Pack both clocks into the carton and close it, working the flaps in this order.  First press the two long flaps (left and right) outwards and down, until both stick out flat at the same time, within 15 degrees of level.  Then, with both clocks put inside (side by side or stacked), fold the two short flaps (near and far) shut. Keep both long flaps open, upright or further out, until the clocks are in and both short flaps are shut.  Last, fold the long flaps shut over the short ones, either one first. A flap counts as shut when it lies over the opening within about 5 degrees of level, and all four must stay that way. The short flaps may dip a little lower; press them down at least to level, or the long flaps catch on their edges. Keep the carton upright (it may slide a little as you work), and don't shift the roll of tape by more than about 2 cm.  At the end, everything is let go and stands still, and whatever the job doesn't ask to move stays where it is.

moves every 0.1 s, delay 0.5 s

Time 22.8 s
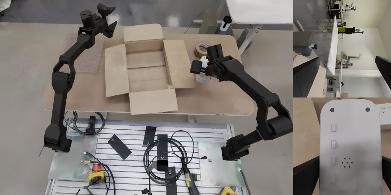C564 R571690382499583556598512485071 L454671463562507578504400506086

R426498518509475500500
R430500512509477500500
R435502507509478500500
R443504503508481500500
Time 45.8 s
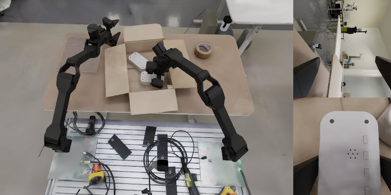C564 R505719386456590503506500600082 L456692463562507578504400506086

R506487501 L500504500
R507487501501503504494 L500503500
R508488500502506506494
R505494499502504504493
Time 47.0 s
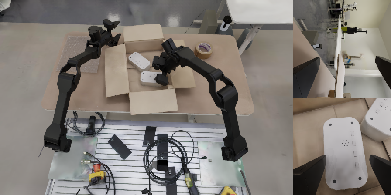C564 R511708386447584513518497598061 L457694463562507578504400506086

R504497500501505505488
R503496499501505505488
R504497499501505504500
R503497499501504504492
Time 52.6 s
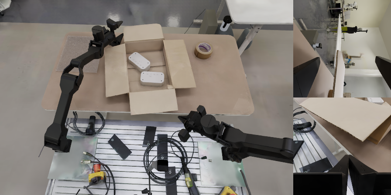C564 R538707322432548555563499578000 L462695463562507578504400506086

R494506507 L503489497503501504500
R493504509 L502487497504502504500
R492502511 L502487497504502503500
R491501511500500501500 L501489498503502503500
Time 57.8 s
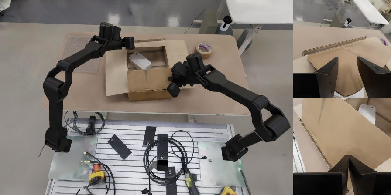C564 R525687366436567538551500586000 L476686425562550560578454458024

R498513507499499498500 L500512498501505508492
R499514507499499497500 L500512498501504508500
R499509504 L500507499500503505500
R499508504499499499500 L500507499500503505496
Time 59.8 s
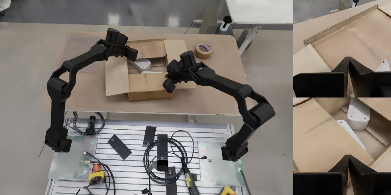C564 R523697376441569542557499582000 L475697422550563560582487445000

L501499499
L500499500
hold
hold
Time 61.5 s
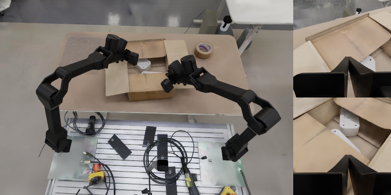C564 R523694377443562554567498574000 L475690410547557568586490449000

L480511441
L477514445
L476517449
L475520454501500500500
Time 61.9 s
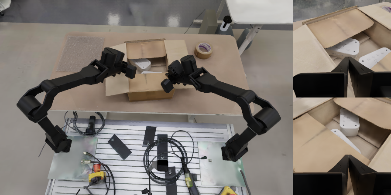C564 R523694377443562554567498574000 L473688388546557568586491450000

L476521459
L477521465
L480519472501499500500
L483517478
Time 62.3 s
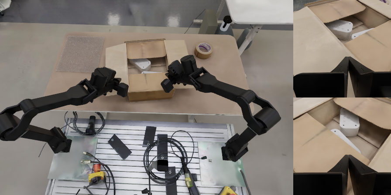C564 R523694377443562554567498574000 L464692365546557568586491450000

L488514484
L493508491
L497503497
hold
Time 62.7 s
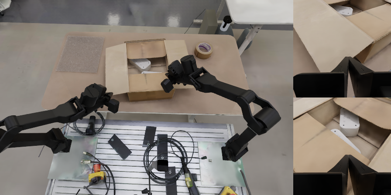C564 R523694377443562554567498574000 L454699350546556569586492449000

hold
hold
hold
R504499500
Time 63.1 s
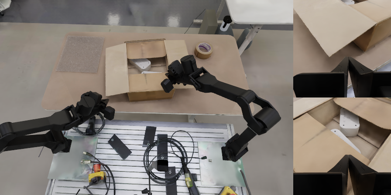C564 R523694377443562554567498574000 L449704344546555570586492450000

R513498496501502502500
R525497491501504503500
R536498486501506503500
R544499482502507503500
R547503479503508504500
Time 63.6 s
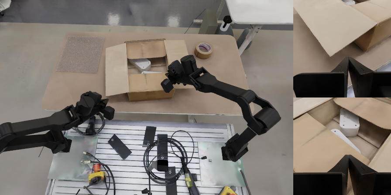C564 R523694377443562554567498574000 L449704345546555570586492450000

R547507476503509504500
R544510475503509504500
R540513476503508504500
R533514479503507503500
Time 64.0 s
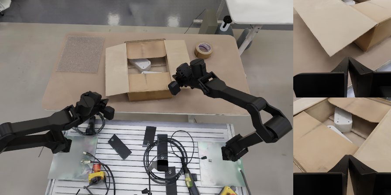C564 R534692372444559559572499570000 L449704344546555570586492450000

R525512484502505502500
R514507489501503502500
R506503496
hold
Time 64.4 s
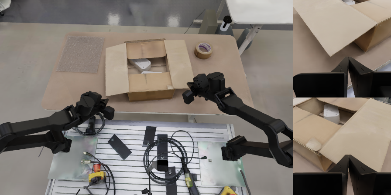C564 R552695362449553568580499561000 L449704344546555570586492450000

hold
hold
hold
hold
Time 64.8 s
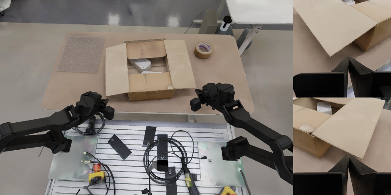C564 R560698356452550572583500555000 L449704344546555570586492450000

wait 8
R500506500 L501506500
R500512500 L501512500
R500515499 L500515500
R500516499 L500514500
R500515500 L500514501
R500515501 L500514501
R500515501 L500512503
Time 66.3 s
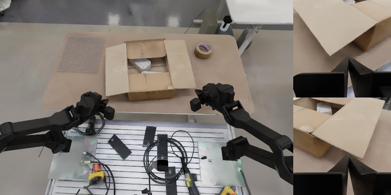C564 R560699356452549573583500555000 L449705344546555570586492450000

R500516500 L501511504
R500513501 L502508506501499500500
R499512503 L502507508502498501500
R498510505 L502504511503497501500
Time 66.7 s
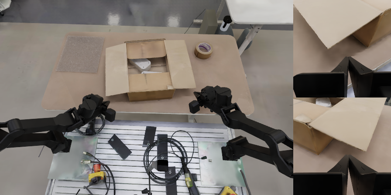C564 R560705356452549572583501555000 L449711344546555570586492450000

R497508507 L501503513503496501500
R496505509 L502501515503496501500
R494502511 L502501515502496501500
R494501513 L502500515502496501500
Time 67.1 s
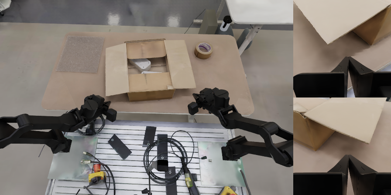C564 R560711356452549572583501555000 L450715346545554571587492451000

R494501514 L502500515503496501500
R494500514 L502497512503497501500
R494500513 L502494509
R494498511501499500500 L503491505
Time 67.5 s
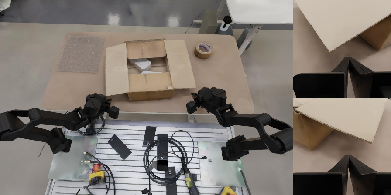C564 R559714359452550572584501555000 L450716351541552575589496455000

R495496509 L502487502
R496491506 L503484501
R497488502 L503485501
R497486500500499500500 L503485501
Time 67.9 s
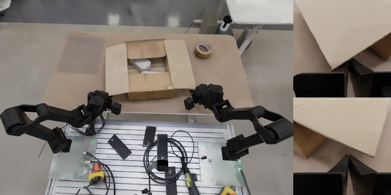C564 R557714365452550572584501555000 L451716356537550578591498459000

R496484500 L502485500
R496484500500498500500 L502484500501501500500
R497485499 L502485501
R498484500 L503485501
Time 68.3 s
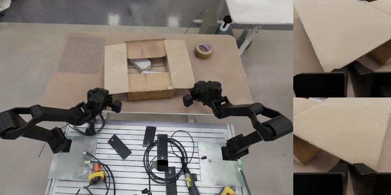C564 R555712368451549572583501555000 L452711357536550578591499459000

R497484500 L503485501
R495485500501499500500 L504485501
R495486500 L505486502
R494485500500498500500 L506487501500502501500
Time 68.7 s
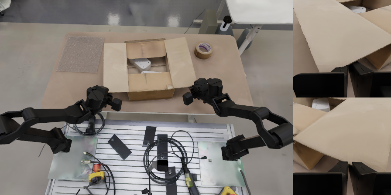C564 R554706368450549571582501557000 L453705357537550578591499458000

R493486500499497499500 L507487502499503501500
R492487499499496499500 L509488502499503501500
R491487499500496499500 L510487502499503500500
R490487499500497499500 L510488502499503500500
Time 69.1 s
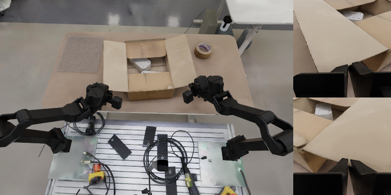C564 R552701368450549571582501558000 L454700358537550578591499458000

R490489499499497499500 L510489502498503501500
R489489499499496499500 L511490502499503501500
R490490499499496499500 L511490502499503501500
R488491499499496498500 L511492502499504501500
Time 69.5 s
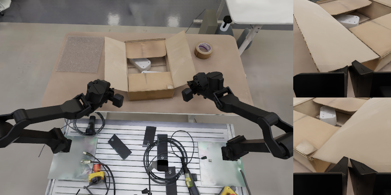C564 R550696368448551568580501561000 L457695358539551577589500455000

R487492499499497499500 L512492502498504500500
R487493499499497499500 L513494503499504500500
R487494498499497499500 L514495503499503501500
R486495499499496498500 L514496503499503501500
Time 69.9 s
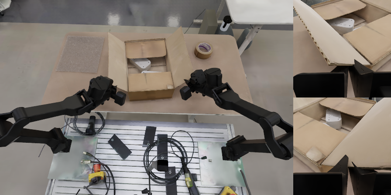C564 R546692368445552565577501564000 L461691359541553574588500452000

R485496499499496499500 L514496502498503501500
R485497499499497499500 L514497502498504501500
R486498498499497499500 L515496503499504500500
R485497499499496499500 L515498503499504500500
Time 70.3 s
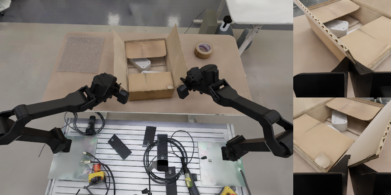C564 R541689367443554562573500568000 L466688360544555571585500447000

R485499499499496499500 L514500503498503501500
R485500499499496498500 L514500503499503501500
R486502498499496498500 L514502503499504502500
R486503499499496498500 L514504502498504502500
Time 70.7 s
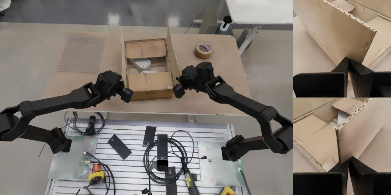C564 R535688367441556558570500571000 L472687361546557568583500444000

R486504499499497498500 L514504502498504501500
R486505499498496498500 L514505503498504501500
R487506499498496498500 L514505503498504501500
R488507499499496498500 L512506503498504502500
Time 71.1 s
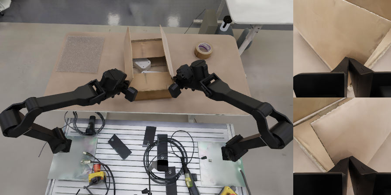C564 R529688367439559554567500575000 L477688362548559565580500440000

R488508500499496498500 L511508503498504502500
R490509500499496497500 L510510503498504502500
R491510500499496497500 L508510503498503502500
R492512500498497497500 L507511503498503502500
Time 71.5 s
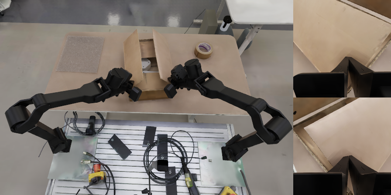C564 R524690367438561549563501578000 L482690363551561561577500436000

R493513501498497497500 L506513502497503502500
R494513501498496497500 L505513503497504502500
R495513501498496497500 L506513503498504502500
R497508500 L503508502
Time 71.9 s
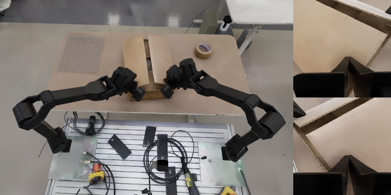C564 R519693367438564545559500581000 L487693363552565556573500432000

R499502500 L501502501
R500496500 L500497499
R500491500 L500490500
R502488499500500500514 L498489498499500500509
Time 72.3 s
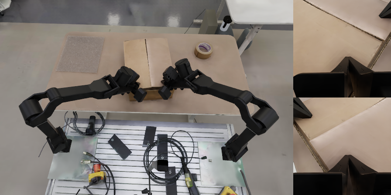C564 R517698367438568540555500584000 L489698364553568551570499429000

R504488498501500500509 L497487497500500500509
R506489496501500500521 L495491494500500500523
R508491495500500500511 L493491494500500500514
R510491495500500500540 L492490493500500500538
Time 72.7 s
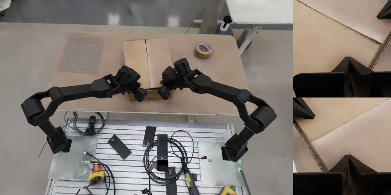C564 R516699367439569539554501584000 L489698365553569550569500428000

R511491495500500500527 L492490493500500500528
R510489494500500500518 L492489493500500500519
R508493495 L493493494
R508492495500499500531 L493492494500499500531
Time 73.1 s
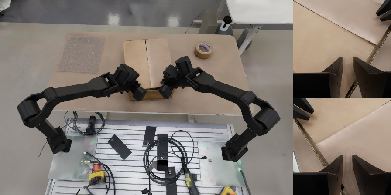C564 R518694366439569539554500584020 L488694363553569550569500427021

R509491495500499500531 L493491493500499500531
R510490495500500500518 L492489492500500500518
R508492496 L493492494
R504496497 L496496497
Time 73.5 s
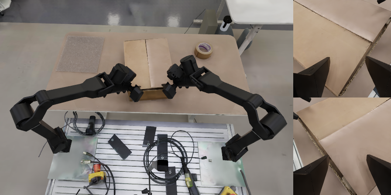C564 R522690365439569539554500584055 L485690361553569550569500427054

R502499499
hold
hold
hold
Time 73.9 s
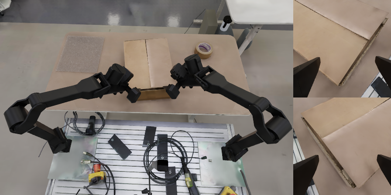C564 R525687363438569539554501584086 L482686358553569550569500428085

hold
hold
hold
hold
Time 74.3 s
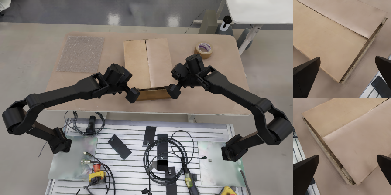C564 R526686362438569539554501584086 L481686358552569550569500428085

hold
hold
hold
hold
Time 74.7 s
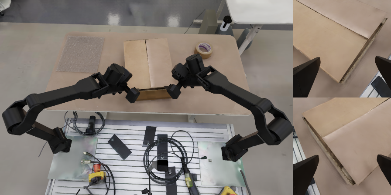C564 R526686362438569539554501584086 L481686358552569550569500428085

hold
hold
hold
hold
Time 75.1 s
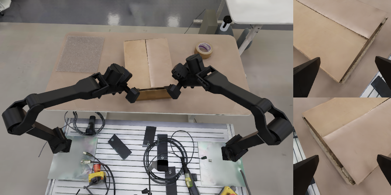C564 R526686362438569539554501584086 L481686358552569550569500428085

done
